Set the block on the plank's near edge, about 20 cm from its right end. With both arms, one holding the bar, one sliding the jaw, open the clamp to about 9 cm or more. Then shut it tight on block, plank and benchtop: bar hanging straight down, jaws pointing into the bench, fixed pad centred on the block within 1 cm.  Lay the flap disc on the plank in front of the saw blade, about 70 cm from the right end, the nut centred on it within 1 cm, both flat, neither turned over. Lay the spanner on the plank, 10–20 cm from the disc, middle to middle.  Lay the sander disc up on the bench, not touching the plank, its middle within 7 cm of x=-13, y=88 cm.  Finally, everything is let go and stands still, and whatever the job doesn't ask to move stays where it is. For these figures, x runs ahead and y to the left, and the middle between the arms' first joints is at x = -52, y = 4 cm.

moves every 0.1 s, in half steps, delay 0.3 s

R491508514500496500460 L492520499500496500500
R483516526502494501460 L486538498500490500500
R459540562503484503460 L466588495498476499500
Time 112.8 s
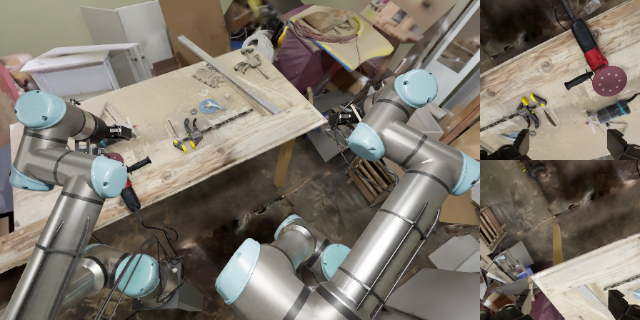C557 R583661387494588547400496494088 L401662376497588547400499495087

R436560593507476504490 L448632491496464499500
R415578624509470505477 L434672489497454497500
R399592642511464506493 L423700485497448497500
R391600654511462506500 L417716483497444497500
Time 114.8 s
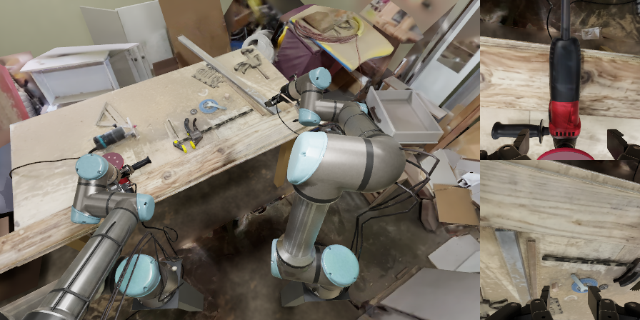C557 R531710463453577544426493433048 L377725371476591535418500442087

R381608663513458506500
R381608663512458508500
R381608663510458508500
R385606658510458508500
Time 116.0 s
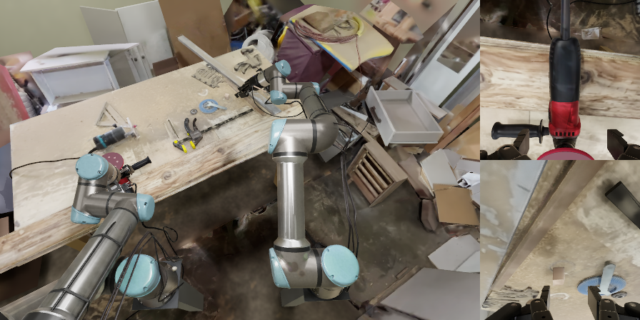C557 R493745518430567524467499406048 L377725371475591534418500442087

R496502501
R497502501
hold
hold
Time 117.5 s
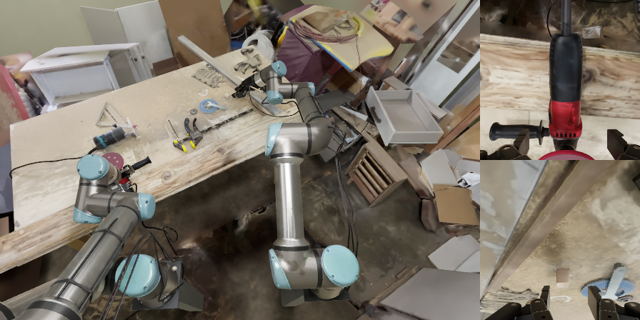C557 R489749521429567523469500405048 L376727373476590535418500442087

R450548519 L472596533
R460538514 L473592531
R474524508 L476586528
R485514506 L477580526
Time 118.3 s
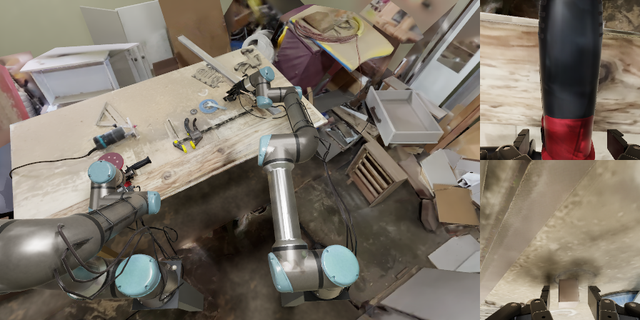C557 R476760527429567523468500405048 L370750382476590535418500442087

R500500500500500500460 L497512501498500499460
R500500500500500500460 L498506499498500499460
R500500500500500500460 L498502499500500500460
hold
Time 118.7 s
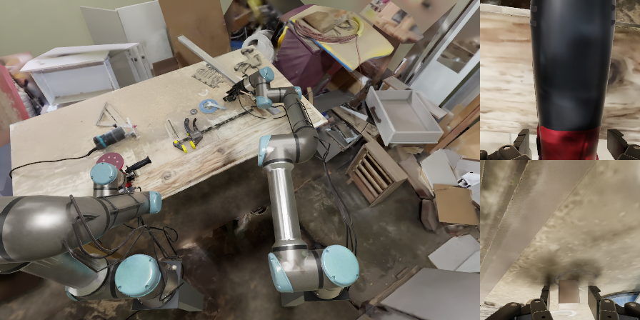C557 R476760527430567523468500405048 L369754383476591535418500442087

R500500500500500500469 L498502499500500500460
R500500500500500500478 L500500500500500500460
R500500500500500500478 L498500499500500500460
R500500500500500500478 L501500498500500500460
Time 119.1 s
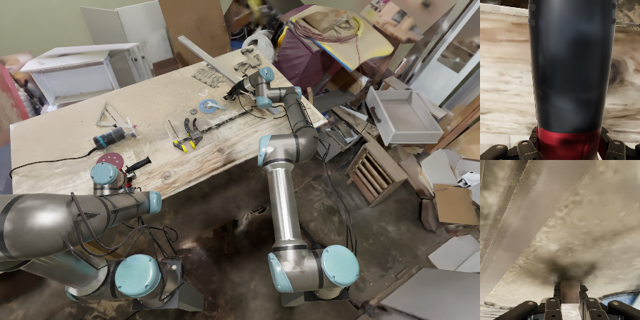C557 R476760527430567523468500405022 L368755383476591535418500442062

L501500498500500500460
R500486500 L501488498
R500472500 L500474500
R503438497 L494442498500498500490
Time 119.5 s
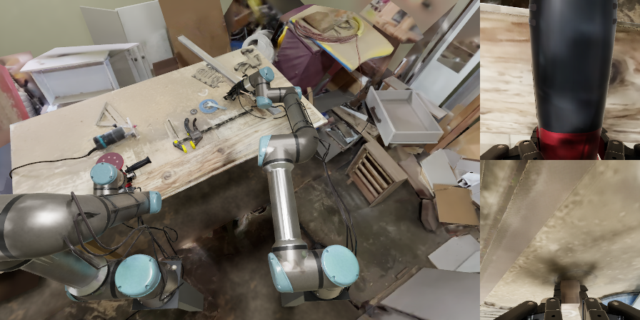C557 R476760527430567523468500405022 L368755383476591535418500442061

R508404494500502500490 L491410501
R534398473500510500490 L456404498502480501490
R562406451500516500490 L423410490502466501490
R606432419500528500490 L374436480502444501490
R639456392502534501490 L336458474502426501490
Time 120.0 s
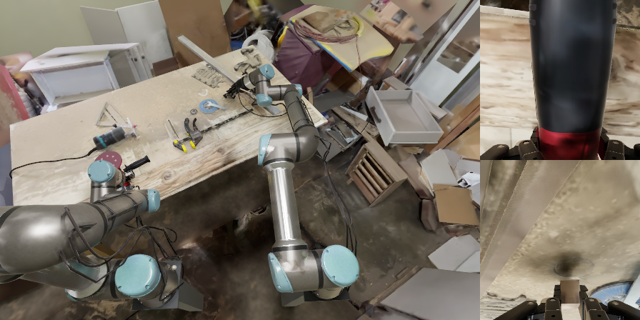C557 R476757527430567523468500405022 L368752382476591534418500442061

R662476370502540501490 L308476469502414501490
R676488355502544501490 L292490466502406501490
R682494349500546500490 L283496463502404501490
R685498346500548500490 L279498461501402503490
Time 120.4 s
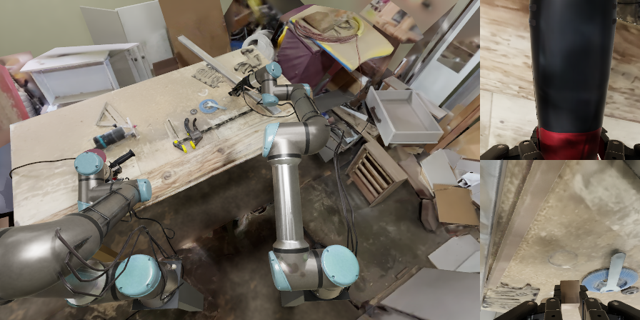C557 R486747519432567530459499409022 L355742380470591528432500427061

R685500346500548500490 L277500461501402503490
R685500346500548500490 L276500458499400502490
R685500346502548501490 L276500458501400503490
R684500348502548501490 L276500458501400503490
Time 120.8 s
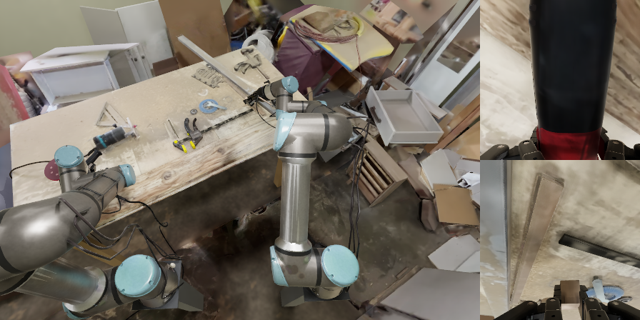C557 R505746504438567540445499416022 L334742377462591516460500408061

R684500348502548501490 L285504461501404503490
R684500348500548500490 L294510462501408503490
R670510360500544500490 L327526469501422503490
R656520372501540498490 L357540474502436501490
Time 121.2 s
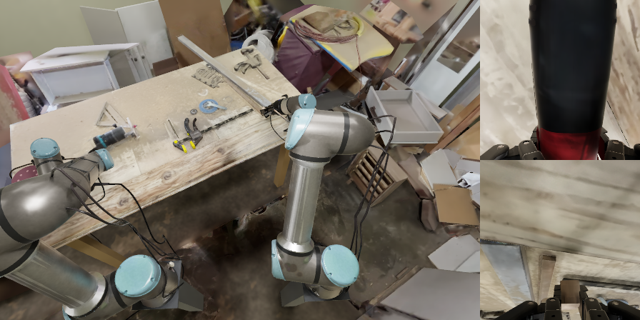C557 R527747486447567552430499429022 L307742372458591499500499400061

R612534408501528498490 L401562482502456501490
R572544440501518498490 L437578488500472500490
R541540465500510500490 L462580494499484502490
R521534482 L480574498499492502490
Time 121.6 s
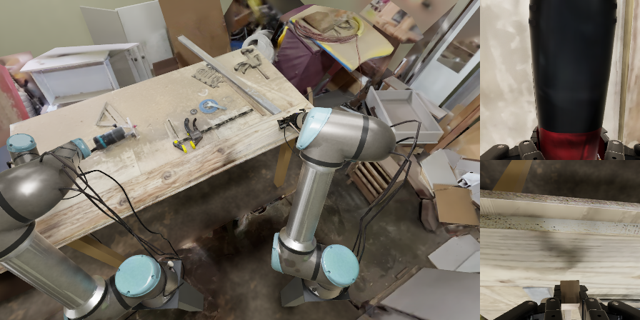C557 R548748469458567561418499443022 L284745368461591485536499407061

R511526491 L487556500
R506516496 L493540502
R503508497 L496524501
R503504499 L497512501
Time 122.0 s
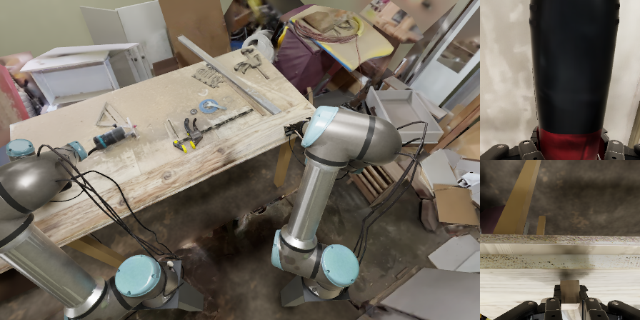C557 R557753462463567564414500450022 L277755366464591480546499411061

L497504501
hold
hold
hold
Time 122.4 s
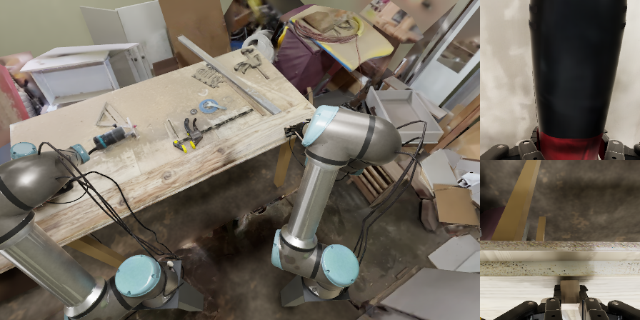C557 R557754461463567564413499450022 L277760366463591480547499412061

hold
hold
R500498500500500500523 L500498500502500501526
R500498500500500500523 L499498502502500501526
R500498500500500500523 L499498502502500501526
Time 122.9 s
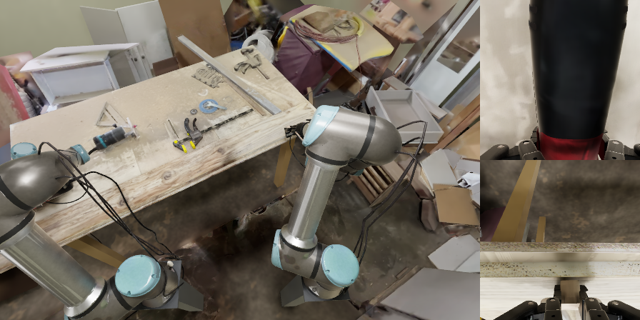C557 R558754461463567564413499450022 L276760366463591480547499412061

R501498498500500500523 L502496501500500500526
R503490490500500500515 L505486504500500500525
R507484484 L511480504499500497511
R518460464501498498500 L528444511
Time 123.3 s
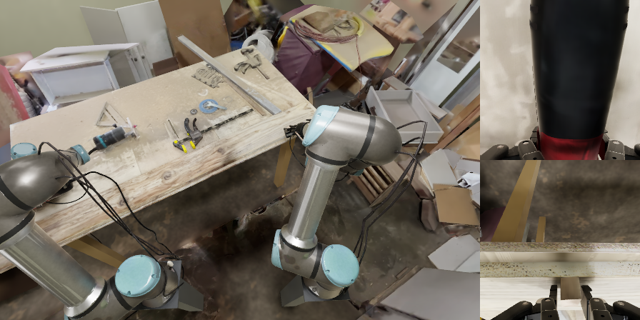C557 R558754461463567564413499450037 L276759366462591480547500412069

R528440446 L540412519
R502440463499478489487 L563394533501496498488
R473448485495462482487 L582386544500490500488
R435464519494442473487 L614408563501478498488
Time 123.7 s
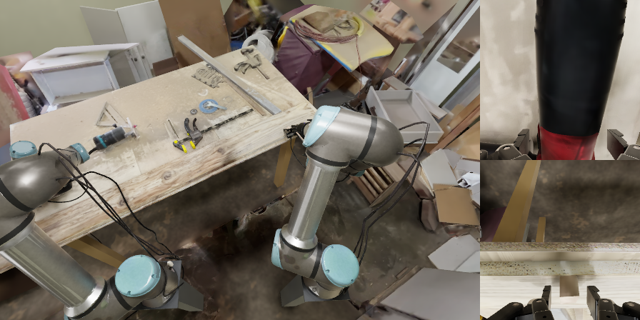C557 R559752459463567564413499450045 L277756367463591480547500412087

R409476546492428466490 L643432578501466498490
R389484563491418463500 L667460595503456499500
R380490570490414461500 L685480605503448499500
R375494575490410459500 L695494610503444499500
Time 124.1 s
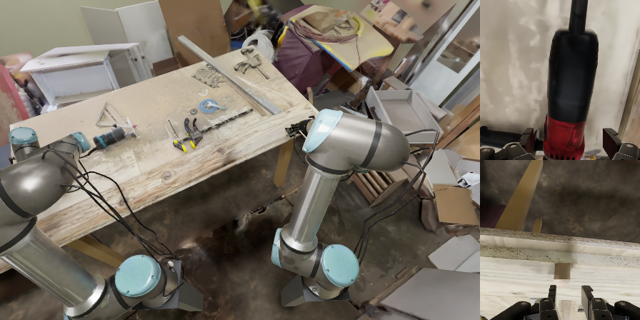C557 R557746457459571558421504439032 L286743372464591479551500414077

R372496576490410459500 L702502615503440499500
R372496576490410459500 L704504615503438499500
R372496576488410458500 L706508616503438499500
R372498576488410458500 L709510615501438498500
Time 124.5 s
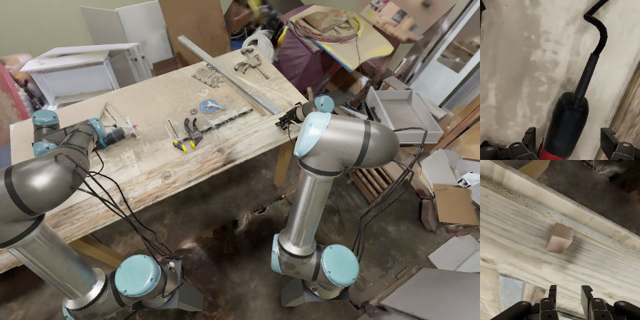C557 R543745465454580539447512416032 L307740384469591474567501426075

R372498576488410458500 L709510615501438498500
R372498576488410458500 L709510615501438498500
R372498576488408458500 L708510616501438498500
R376498575490410459500 L708510616501438498500
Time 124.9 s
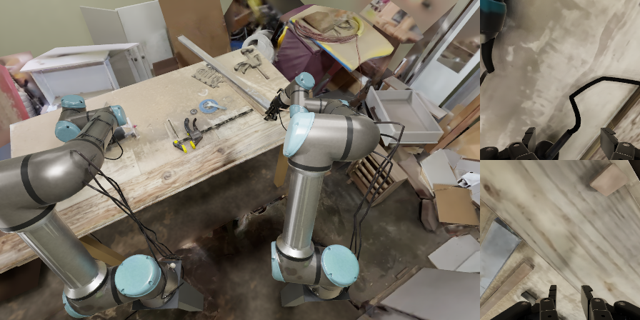C557 R529744474458589519484513402032 L331740399477592468584502445075

R380498572490412461500 L708510616501438498500
R399500559492428468500 L708510616501438498500
R417500547492442474500 L708510616501436498500
R444502528495460482500 L708510616501436498500
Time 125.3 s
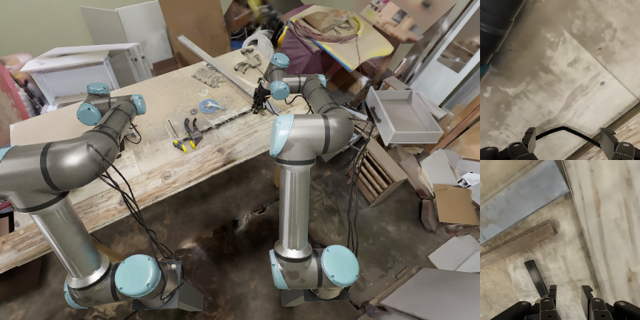C557 R516744483469595503518509402032 L353741411485592465594502465075

R465502516497476489500 L708510616503436499500
R481504506498486493500 L710510617503438499500
R489504503499494497500 L710510617503438499500
R493504502 L710510617501438498500
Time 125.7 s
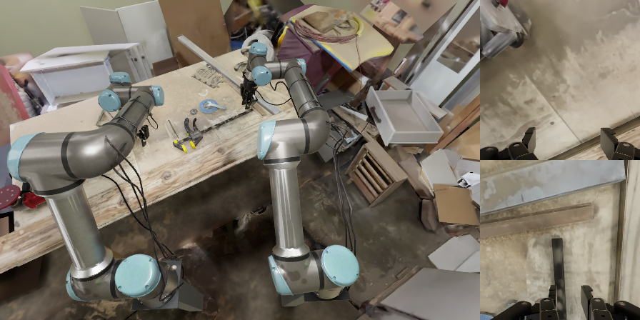C557 R504744490483598492547501412032 L381741428496593464600502494075

R496504501 L707510618501438498500
R496504501 L704510615501438498500
L699510613501440498500
L667510593501450498500
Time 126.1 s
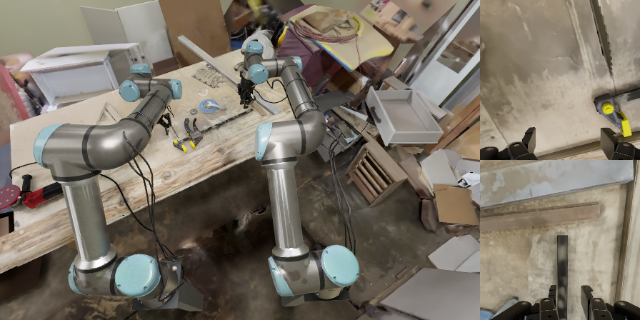C557 R502744491485598491551500414032 L405742442506594466598501520075

L637510576501460498500
L591508549500474500500
L558508529498484499500
L531506514498492499500
